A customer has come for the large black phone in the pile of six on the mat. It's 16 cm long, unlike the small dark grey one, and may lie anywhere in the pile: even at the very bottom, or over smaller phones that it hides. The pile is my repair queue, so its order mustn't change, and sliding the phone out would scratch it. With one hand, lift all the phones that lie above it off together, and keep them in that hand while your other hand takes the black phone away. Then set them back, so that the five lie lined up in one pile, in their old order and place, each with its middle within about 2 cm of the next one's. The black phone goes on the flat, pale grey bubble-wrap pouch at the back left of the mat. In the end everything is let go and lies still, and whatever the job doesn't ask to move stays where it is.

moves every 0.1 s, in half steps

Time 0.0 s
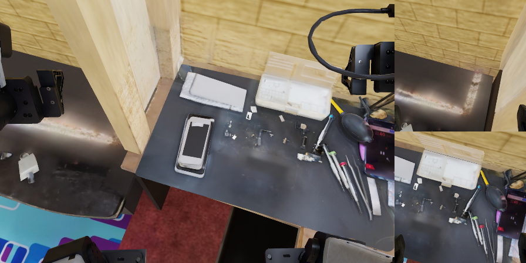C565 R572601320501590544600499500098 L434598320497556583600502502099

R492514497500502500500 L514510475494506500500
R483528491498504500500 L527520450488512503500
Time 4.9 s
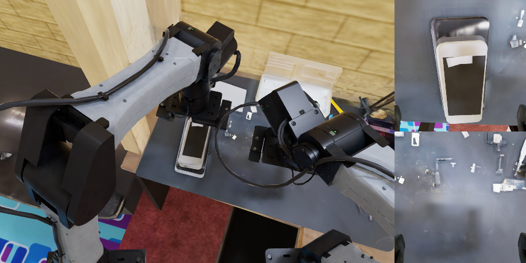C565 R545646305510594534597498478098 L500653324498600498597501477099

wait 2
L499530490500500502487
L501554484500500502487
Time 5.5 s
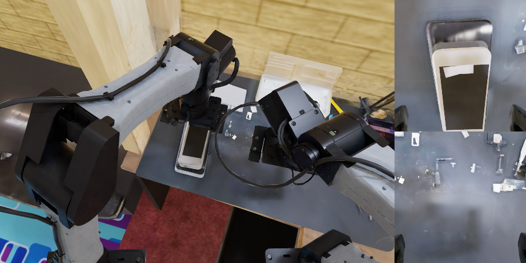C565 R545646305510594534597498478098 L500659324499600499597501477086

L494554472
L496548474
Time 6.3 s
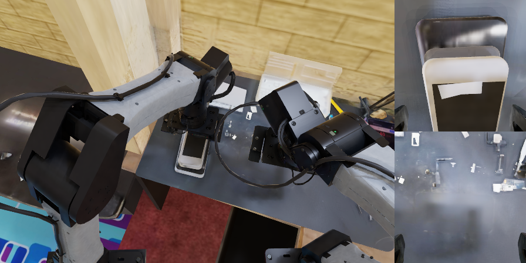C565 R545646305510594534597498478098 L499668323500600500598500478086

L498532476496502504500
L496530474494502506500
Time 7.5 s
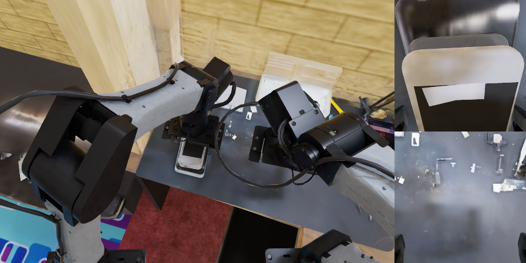C565 R545646305510594534597498478098 L499672320498600497597501477086

hold
hold
hold
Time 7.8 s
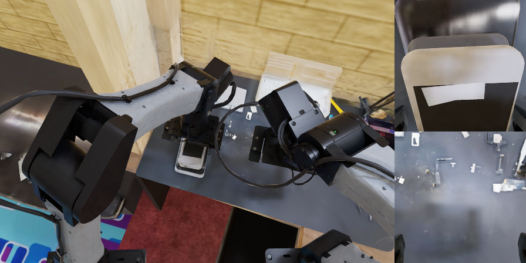C565 R545646305510594534597498478098 L499672320498600497597501477086

L500498500500500500460
L500498500500500500460
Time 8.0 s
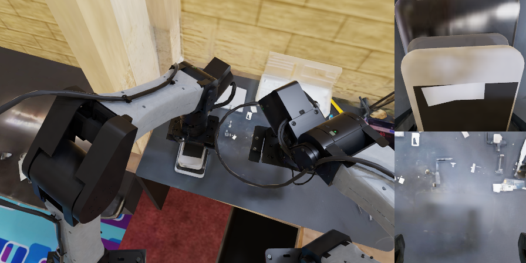C565 R545646305510594534597498478098 L499672320498600497597501477063

L500498500500500500460
L500498502500500500460
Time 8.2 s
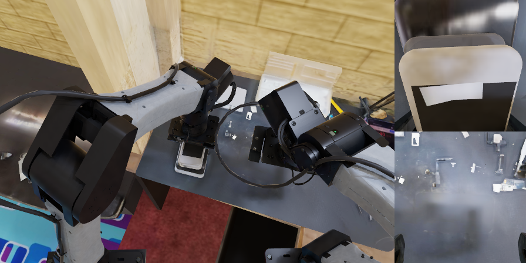C565 R545646305510594534597498478098 L499672320498600497597501477060

L500498500500500500460
L500498500500500500460
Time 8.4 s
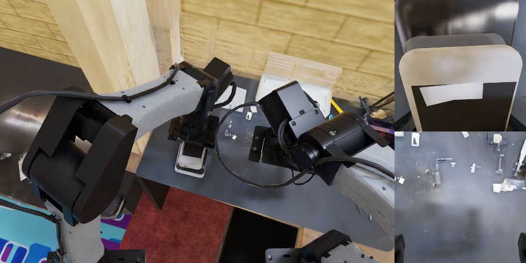C565 R545646305510594534597498478098 L499672320498600497597501477060

L509476513506500496490
L518454525512500493490
L513450521510500493490
L511446517508500495490
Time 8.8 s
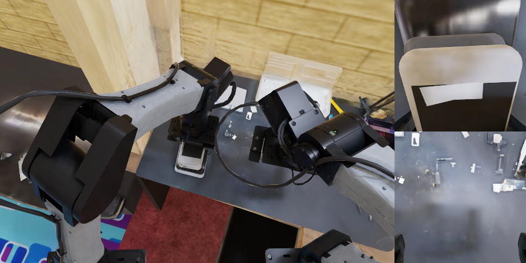C565 R545646305510594534597498478098 L499671320497600496597502477060

L511448515508500495490
L511448517508500495490
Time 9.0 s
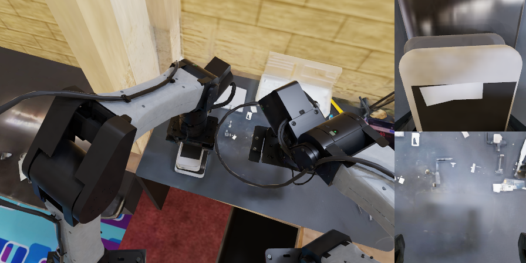C565 R545646305510594534597498478098 L498670318495600493597503477060

L511450517510500493490
L513454521512500493490
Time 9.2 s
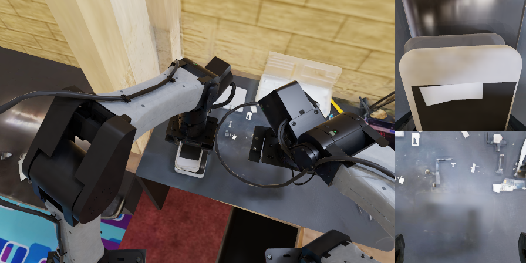C565 R545646305510594534597498478098 L497670317495600492597504477060

L516456523511500491490
L516456523513500491490
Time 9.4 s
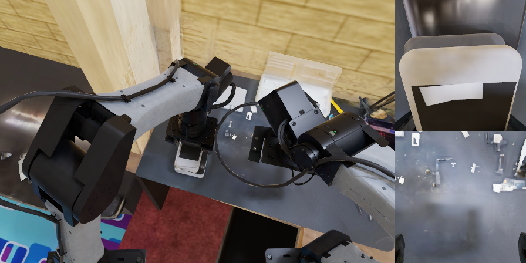C565 R545646305510594534597498478098 L497670317494600492597504477060

L516456525513500491490
L518456525513500491490
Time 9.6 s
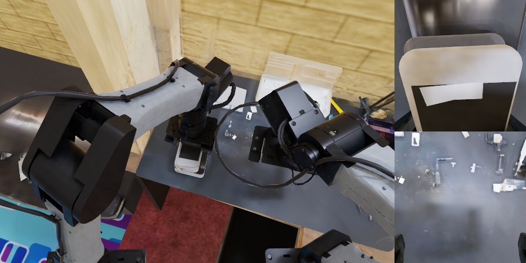C565 R545646305510594534597498478098 L497670317494600492597504477060

L518456525513500491490
L516460523513500491490
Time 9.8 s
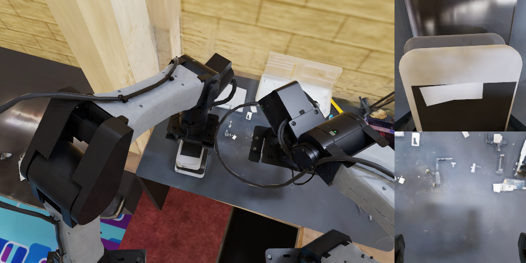C565 R545646305510594534597498478098 L498668318496600494597503477060

L509470515510500493490
L505486508
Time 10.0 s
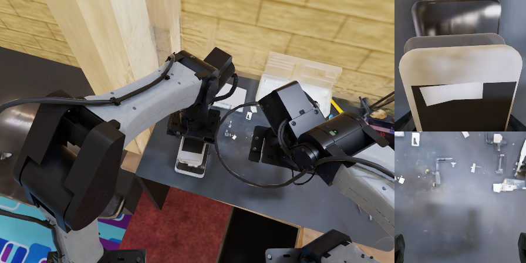C565 R545646305510594534597498478098 L499665320498600498597501477060

hold
hold
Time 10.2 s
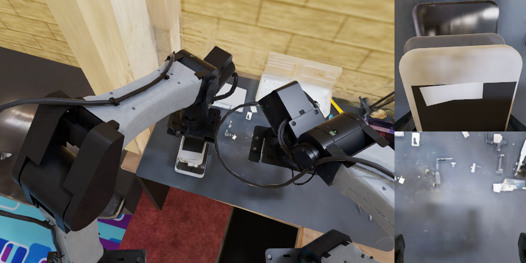C565 R545646305510594534597498478098 L499664320499600498597501477060

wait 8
L490500477
L483498453498504502490
L473496422498506502490
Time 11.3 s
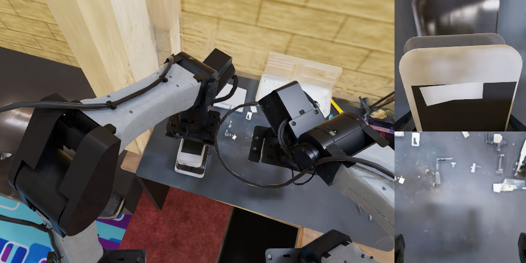C565 R545646305510594534597498478098 L499663317498600498597501476060

L468496406498506502490
L470498412498506502490
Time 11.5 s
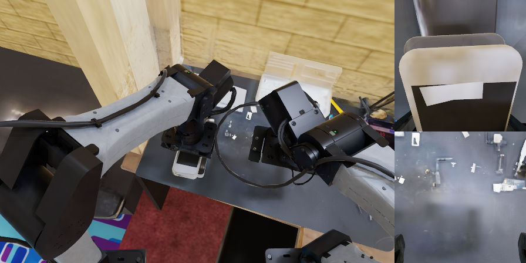C565 R545646305510594534597498478098 L497662310498600498596501474060

L474502414
L474504410498504502490
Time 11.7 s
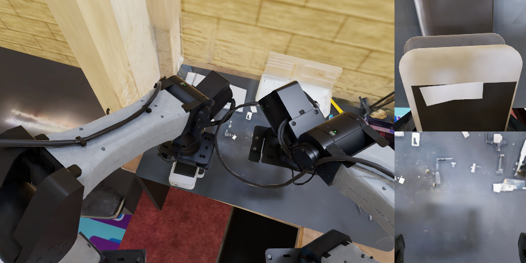C565 R545646305510594534597498478098 L495661304498600499596501472060

L474506410498504502490
L478506409498504502490
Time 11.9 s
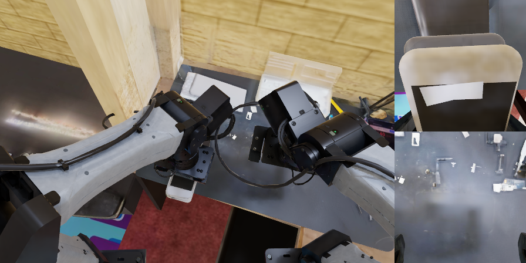C565 R545646305510594534597498478098 L495660298499600499595501470060

L480506407496504502490
L480508409494502504490
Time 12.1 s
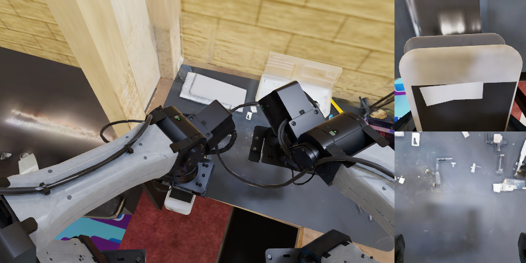C565 R545646305510594534597498478098 L495659290500600500594500467060

L480510407494502504490
L482512405494500504490
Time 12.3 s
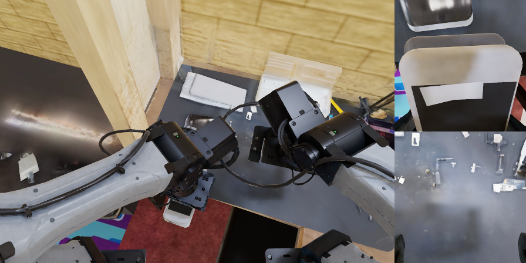C565 R545646305510594534597498478098 L495658286501600501594500465060

L482512407494500506490
R479504511 L486512409494498506490
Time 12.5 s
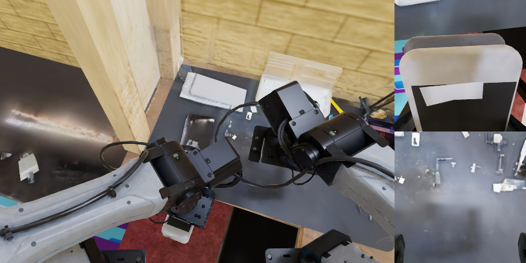C565 R544646305510594534598498478098 L495657276501600500592500462060

R455510523 L488512409496498506490
R446514530 L488514415496498506490
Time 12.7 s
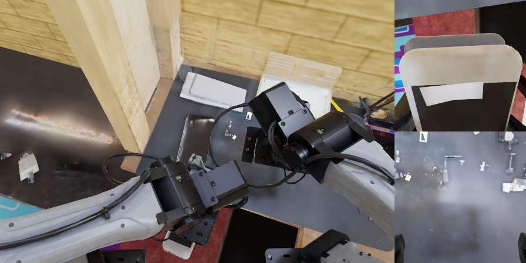C565 R540649306509594532598497480098 L496656269501600500591499459060

R438506536 L485514427496494506490
R429498543506506500500 L484516439497492508490
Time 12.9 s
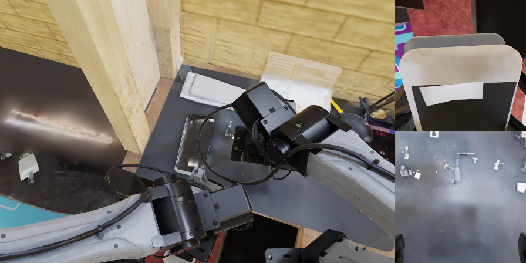C565 R537650307509595531598497481098 L497656265502600500591498458060

R425498545506506500500 L484518447497494508490
R425502541506506500500 L482520465497494510490
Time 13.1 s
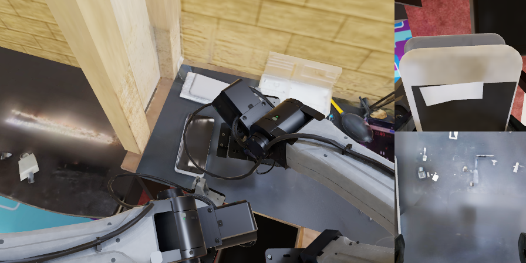C565 R530651310509595531598497482098 L497655260502600500591498458060

R422504537508506499500 L479520481497494508490
R422502535508506499500 L477520491497494508490
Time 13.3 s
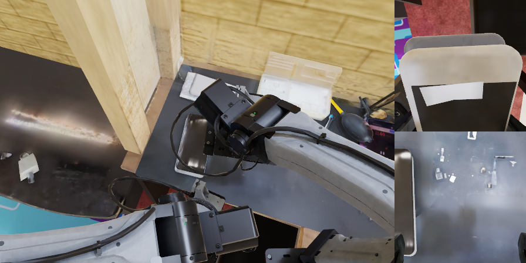C565 R522653312509595531598497483098 L497655259502600500592498460060

R420504531508508499500 L478520493499496508490
R424502529508508499500 L478522493497498510490
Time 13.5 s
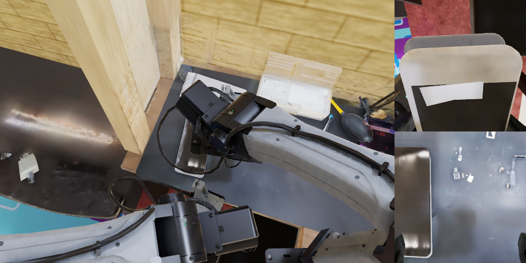C565 R517654313509595531599496483098 L497655259502600500592498460060

R431502525508508501500 L478522493497498510490
R445500524508508501500 L482518495499500508490
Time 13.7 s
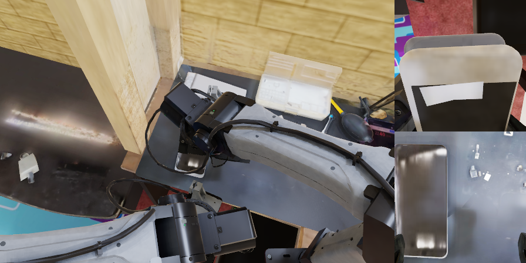C565 R510655313509595531598497483098 L496657258500600499592500461060

R453498521508506499500 L490512497
R459496519506506500500 L494506498
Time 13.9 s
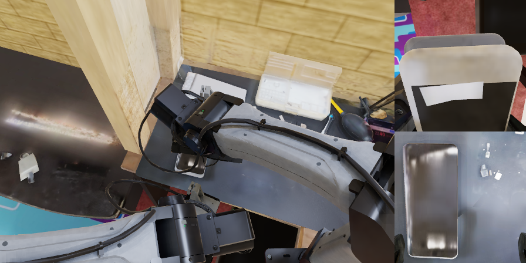C565 R507656314509595531598497482098 L495657258498600499592501461060

R465496516506506500500
R473496516506506500500
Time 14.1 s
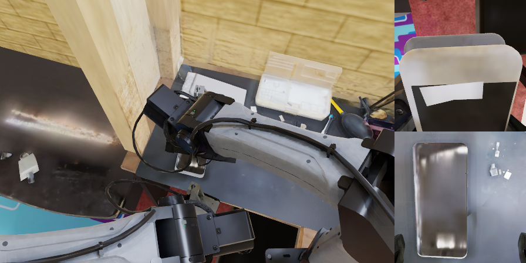C565 R503656314508595532598498482098 L495657258498600499592501461060

R479496513506504498500
R481496513506504498500
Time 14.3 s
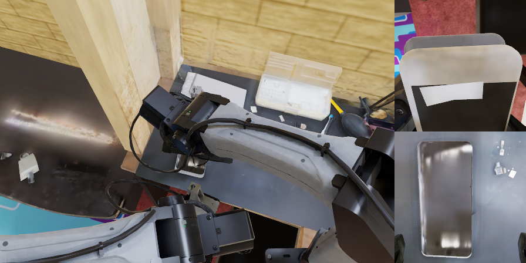C565 R502656314508594532598498482098 L495657258498600499592501461060

R479496515506504498500
R479498515506504496500
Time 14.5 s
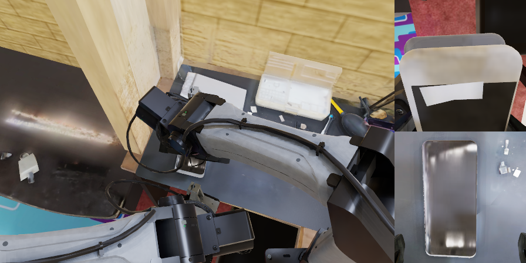C565 R501657314508594532598498482098 L495657258498600499592501461060

R485498513504504496500
R491496513504502496500
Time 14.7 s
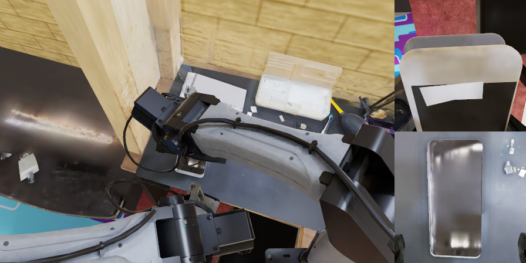C565 R499657314508594532598498482098 L494658258498600499592502461060

R495494514506502498500
R497494514506502498500
R499496512504502496500
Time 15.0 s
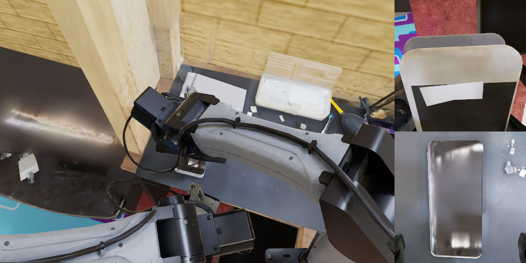C565 R499657315508594533598498482098 L494658258498600499592502461060

R499496512504502496500
R499496510
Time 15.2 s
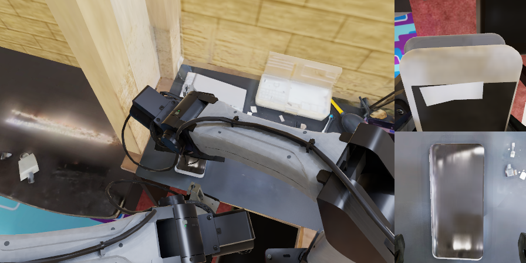C565 R498657315508594533598498481098 L494658258498600499592502461060

R500498506
hold
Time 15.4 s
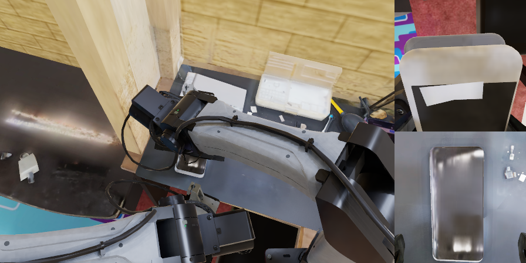C565 R498656316509594534598498481098 L494658258498600499592502461060

hold
hold
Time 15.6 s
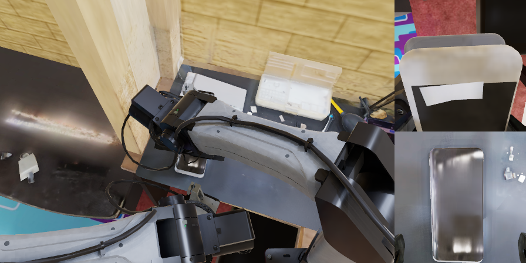C565 R499656316509593534598498481098 L494658258498600499592502461060

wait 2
R499524514500500500495
R500542526
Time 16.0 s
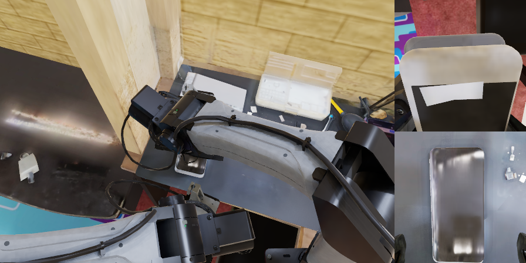C565 R498658317509593535598498481095 L494658258498600499592502461060

R502548526
R513550519
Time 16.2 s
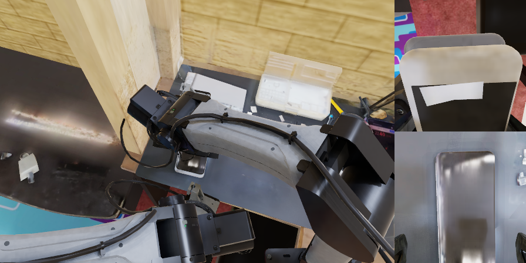C565 R496661319508593536598499480094 L494658258498600499592502461060

R517548511496496496500
R520550505496496494500
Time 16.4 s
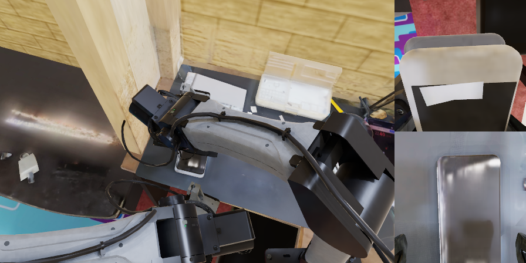C565 R496663321508593536598500480094 L494658258498600499592502461060

R520548501494496494500
R518542499494496494500
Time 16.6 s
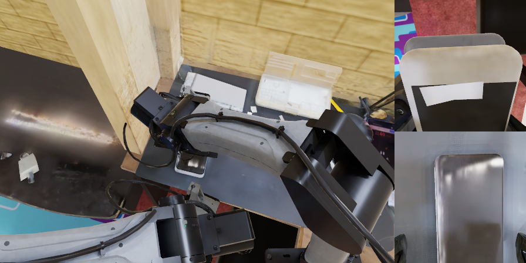C565 R496666321508593536598499480094 L494658258498600499592502461060

R518532499494496494500
R518532497496496496500
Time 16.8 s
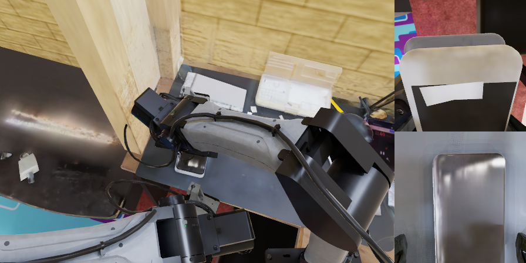C565 R496667322508593536598499480094 L494658258498600499592502461060

R518532495496496496500
R520536493494498496500
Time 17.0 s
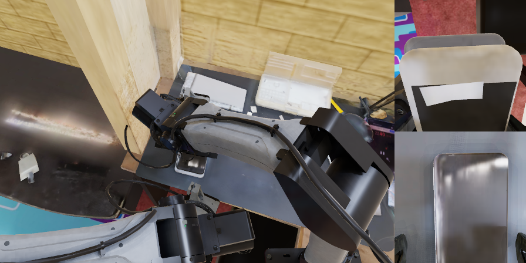C565 R496668322508593536598499481094 L494658258498600499592502461060

R520530493494498496500
R518528493494498496500
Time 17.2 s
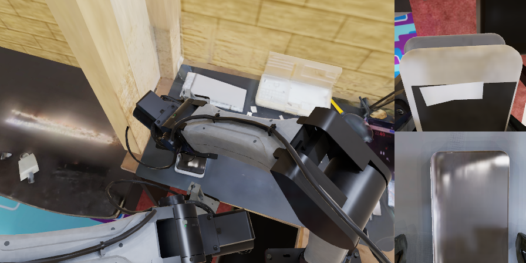C565 R497669322508593536598499481094 L494658258498600499592502461060

R518526493496498496500
R516524493496498496500
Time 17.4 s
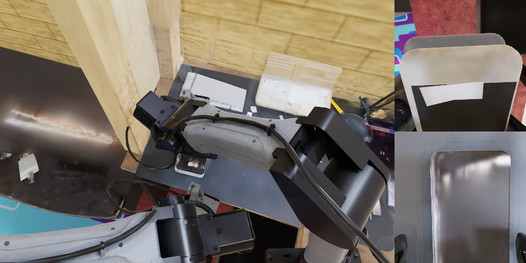C565 R496670322508593536598499481094 L494658258498600499592502461060

R518522493494498496500
R516518493494498496500
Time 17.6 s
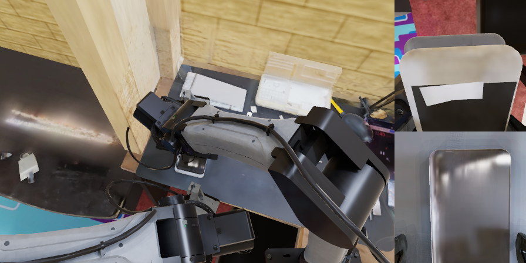C565 R497670322508593536598499481094 L494658258498600499592502461060

R516518495496498496500
R516518495496498496500
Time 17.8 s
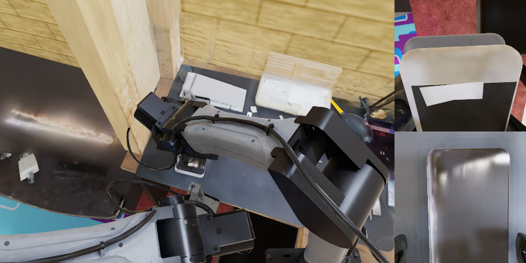C565 R497671322509593536598498481094 L494658258498600499592502461060

R514514495
R508508495
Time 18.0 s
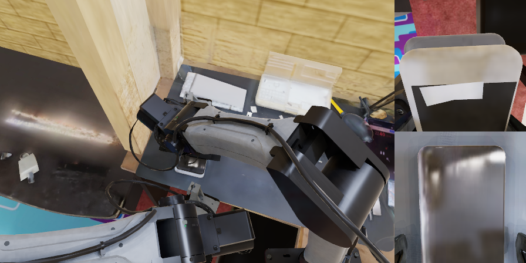C565 R498672321510593535598497481094 L494658258498600499592502461060

R502504498
hold
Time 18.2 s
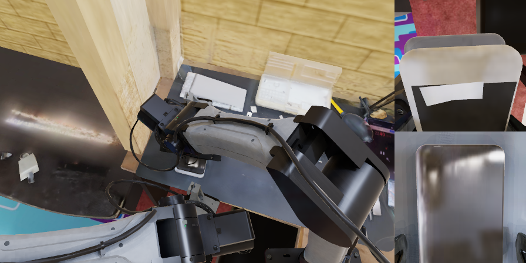C565 R499672321510593535598497481094 L494658258498600499592502461060

hold
hold
